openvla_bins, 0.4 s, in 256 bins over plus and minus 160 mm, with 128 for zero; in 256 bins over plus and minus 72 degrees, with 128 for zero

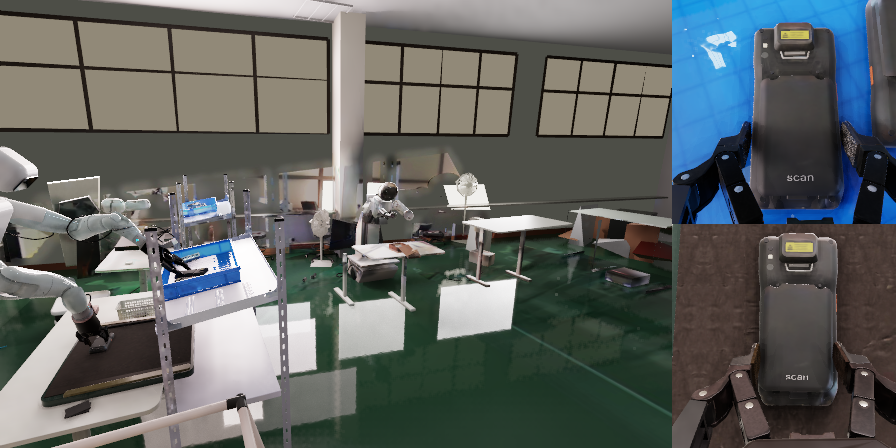R -1105 553 1594, -18 73 66, 93 -9 36, 59. L -748 245 1717, 78 60 18, 1 28 -96, 70. Camera 938, 0 -98 -21

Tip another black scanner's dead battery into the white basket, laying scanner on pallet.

128 128 128 128 128 128 126 117 88 115 128 138 131 116
